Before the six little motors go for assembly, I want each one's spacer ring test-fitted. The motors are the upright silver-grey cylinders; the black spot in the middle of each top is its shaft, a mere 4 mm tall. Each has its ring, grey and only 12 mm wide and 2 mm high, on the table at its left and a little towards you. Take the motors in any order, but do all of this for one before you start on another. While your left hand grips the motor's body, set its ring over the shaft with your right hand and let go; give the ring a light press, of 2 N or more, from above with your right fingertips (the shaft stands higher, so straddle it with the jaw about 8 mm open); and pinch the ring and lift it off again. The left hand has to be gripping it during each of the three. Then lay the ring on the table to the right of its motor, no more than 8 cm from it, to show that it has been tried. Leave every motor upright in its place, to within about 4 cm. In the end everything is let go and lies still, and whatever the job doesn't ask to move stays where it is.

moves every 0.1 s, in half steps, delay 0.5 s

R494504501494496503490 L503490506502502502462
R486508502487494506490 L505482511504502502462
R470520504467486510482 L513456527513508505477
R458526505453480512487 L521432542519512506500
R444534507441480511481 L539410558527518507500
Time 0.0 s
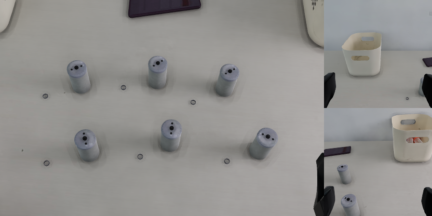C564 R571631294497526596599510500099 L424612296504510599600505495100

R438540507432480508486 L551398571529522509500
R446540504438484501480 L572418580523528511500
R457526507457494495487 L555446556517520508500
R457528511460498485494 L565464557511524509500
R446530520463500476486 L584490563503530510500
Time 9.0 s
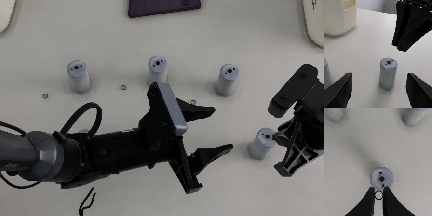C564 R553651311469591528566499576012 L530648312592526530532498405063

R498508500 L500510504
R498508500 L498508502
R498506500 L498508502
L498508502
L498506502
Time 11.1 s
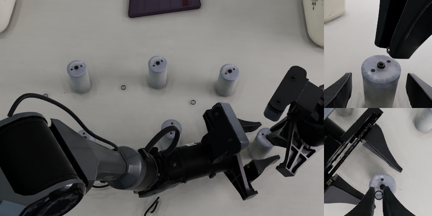C564 R551656313464591523557502582012 L552668315591528532534498406062

R502504498 L496500500502500500478
R502504498 L496500498500500498492
R502504498 L496498500500500498492
L496500500500500498492
hold
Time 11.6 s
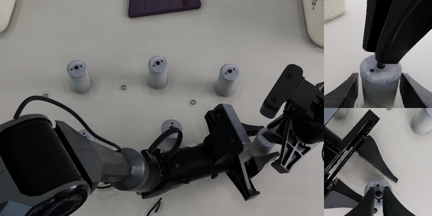C564 R550657314464590524557501582012 L553668316591527532534499406041

hold
hold
hold
hold
hold
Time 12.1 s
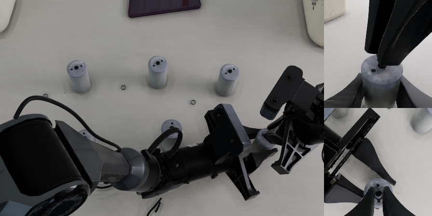C564 R551657314465590524558500582012 L552668316591527533534499406035

hold
R498502500
R496504498
R496506498
R498506500
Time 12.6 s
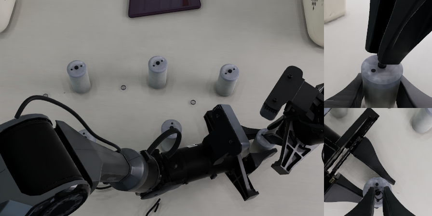C564 R551657314465590524558500582012 L552668315591527533534499406035

R500504500
hold
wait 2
R500502500500500500508
R500502500500500500508
R500500500500500500505
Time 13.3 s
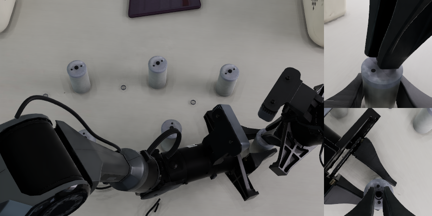C564 R550658314465590525557500582012 L552668315591527533534499406035

hold
hold
hold
R500494502
R500488502
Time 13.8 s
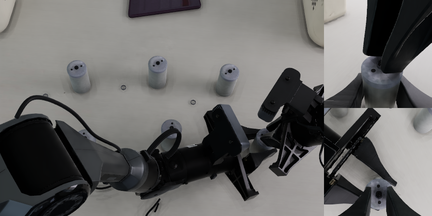C564 R550658314465590525557500582019 L552668315591527533534499406035

R500486500
R500484502
R500488504
R498492504
R498498502502498500489
R498502502502498500489
R500506502502498500495
R502512500
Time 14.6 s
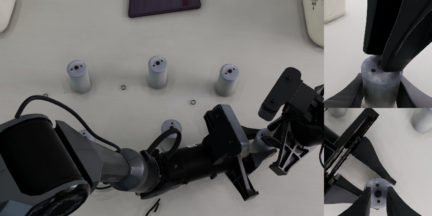C564 R550658314465590525558500581019 L552668315591527533534499406035

R506514499
R506514497
R506512497
R506510497
R506512497
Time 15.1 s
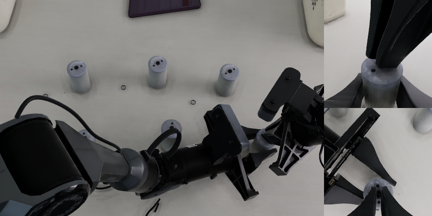C564 R550658314465590525558500582008 L552668315591527533534499406035

R506512497
R506510497
R506510497
R506510497
R506510497
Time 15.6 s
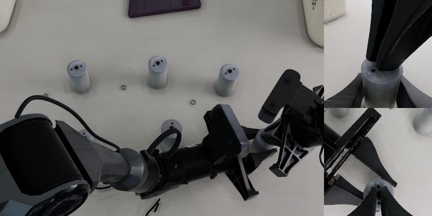C564 R550659314464590525557500582008 L552668315591527533534498406035

R506510497
R506510497
R506510497
R506510497
R506510497
R500494500
R494476501
R496476500
R498478502
R496482502
R494486503
R496488502
R496488502
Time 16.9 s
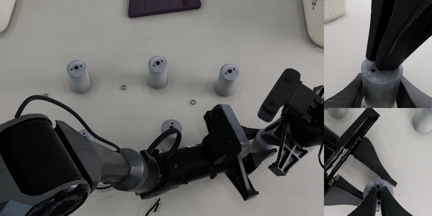C564 R550659314465590525558500581008 L552668315591527533534498406035

R496488502502496502516
R496490502502496502516
R496488502502496500509
R494488503
R496490502
R498492502
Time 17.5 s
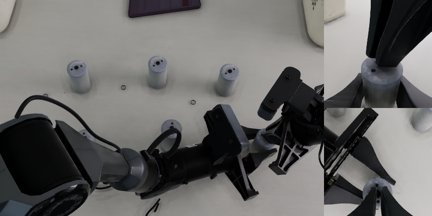C564 R550658314466591525559500581012 L552668315591527532534499406035

R500494500
hold
hold
hold
hold
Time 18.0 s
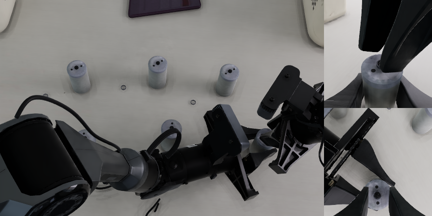C564 R550658315465591525558500582024 L552668315591527532534499406035

R500504500
R502508500
R502512500
R502518500
R500520498
R502522496
R504520498
R504518498
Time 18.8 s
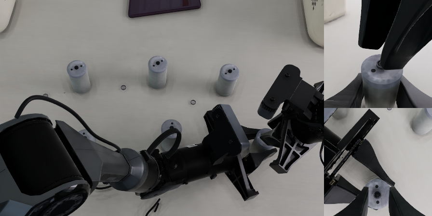C564 R550657315465591525557499582024 L552668315591527532534499406035

R504516498
R504514498
R504514498
R504514498
R504512498
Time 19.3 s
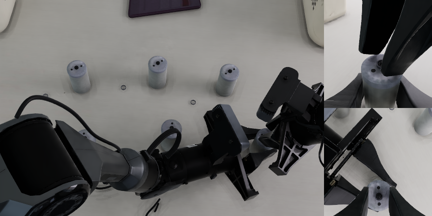C564 R550658314465590524556499583024 L552668315591527532534499406035

R502506500
R502506500500502500486
R502506500500502500486
R504504504500502500492
R504504500
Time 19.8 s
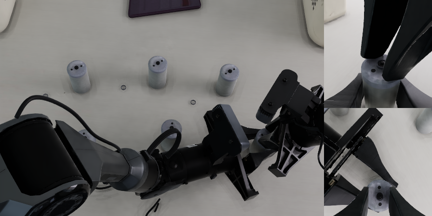C564 R550659314465590524556500583024 L552668315591527532534499406035

R504504500
R502504500
R500496500
R498488500
R498478500
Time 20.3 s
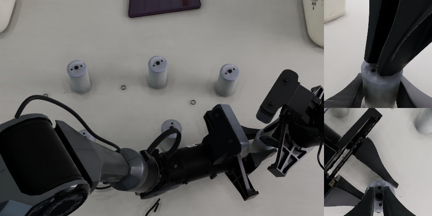C564 R550659314464590524557500582012 L552668315591526532534498406035

R498468500
R498462502
R496458502
R500460500
R504464498
R519472494
R531480488
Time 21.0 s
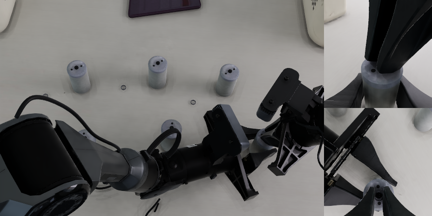C564 R550659314465591524558501581012 L552668315591526532534499406035

R531484488
R520486486
R507486489
R497484492
R493482493
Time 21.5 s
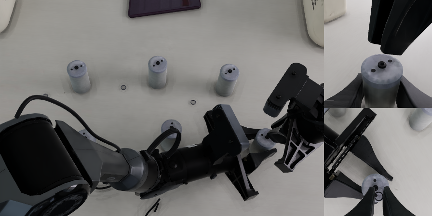C564 R553656314466591524559501581012 L552668315591526532534499406035

R491482493
R491484493
R493486495
R496490498
R498494502
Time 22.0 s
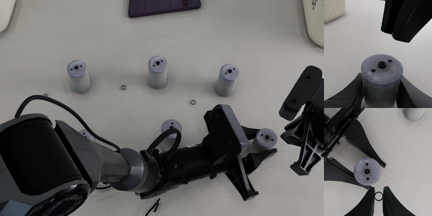C564 R558656313467591525558499581012 L552668315591526532534499406035

R500496504
R500496504
R500498504
R500498504
hold
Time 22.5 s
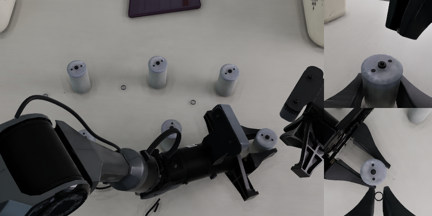C564 R556654312465590524557501582012 L552668315591526532534499406035

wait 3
R510502503500500496500 L500498500500500500528
R521504506497500494500 L500500500500500500528
R537520510495500493500 L492488497500500500518
R548540511493500489500 L483474494
R537574506493498491500 L458446485
R525598505495496491500 L439418479500500500500
R514604502497498492500 L408404471499498506500
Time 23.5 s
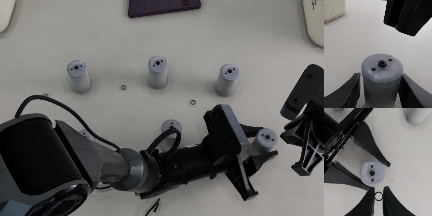C564 R557654313465590525557500582012 L552669315591527532534499406052

R508598499 L383402467497496510500
R504572498 L365416464494494515500
R504552496 L357428464492492519500
R501532492 L353452463490492521500
R501522490 L348470461489490523500
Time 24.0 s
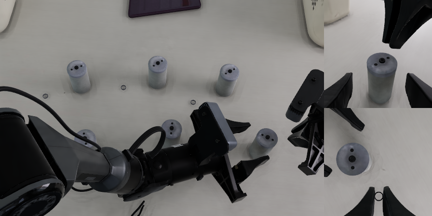C564 R563664315468592521557501582012 L544661313590529533535498406061

R501516488 L344496460489490523500
R501514488 L342516458487490524500
R499514488496498498513 L346536460489492523500
R499514488496498498513 L354546461488492521500
R501512490498498498507 L377546464490494519500
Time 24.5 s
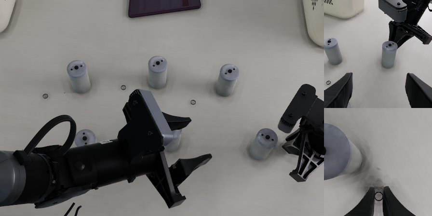C564 R564674316470593523558499581012 L514644306583541537541499409061

R499506494 L398542470492496515500
L435526477493500509500
L462514482
L484504488
L499498492
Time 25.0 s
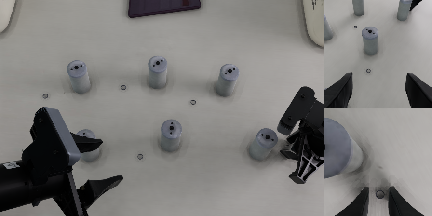C564 R564675315470593522558500581024 L481649299572557539549498413061

L505494495
L506494497
L506494497
L506494497
L506496497
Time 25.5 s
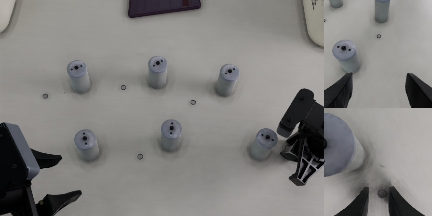C564 R564676315470593521558500582024 L468654295567564538551498414061

L504496500
hold
hold
R502486498
R502468500
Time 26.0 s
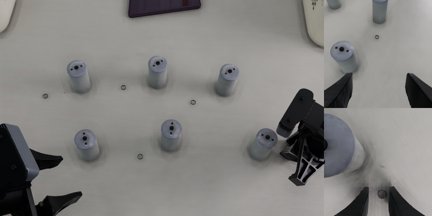C564 R564676315470593521557499582024 L469654295568563537550498413061

R502426498
R500388500
R494372503500500502500
R490378499498502500500
R461412496500514502500
R437442495500524502500
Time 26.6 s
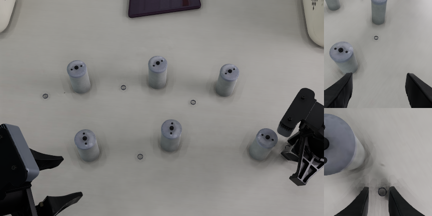C564 R564674314471593521558500581024 L469654295569563537550497413061

R399468498502538504500
R377480500504550504500
R369486503506556503500
R412486508508544503500
R415484512509542505500
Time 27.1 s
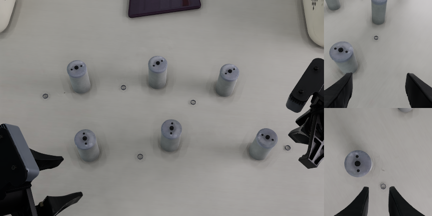C564 R560654314471593522561500580024 L469654295569563537550497413061

R438484517508530503500
R413484516509536505500
R435484516508528503500
R407484513509538505500
R387482513510544503500
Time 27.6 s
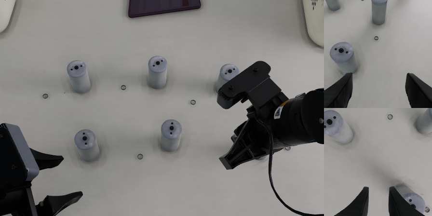C564 R536653311478593528581501559024 L469654295569562537550497413061

R364482510508554503500
R382488510508552503500
R402494507508546501500
R439528509506532501500
R463556512504522500500
